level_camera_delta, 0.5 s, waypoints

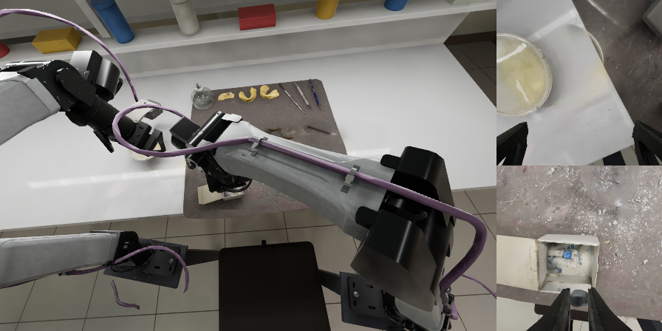R -76 476 174, -3 99 11, 96 -1 29, 13. L -300 419 266, 7 99 15, 91 0 -42, 79. Camera 557, -6 91 42, 100 7 0

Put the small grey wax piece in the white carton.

R486506501505505502495 L500500500500500500501
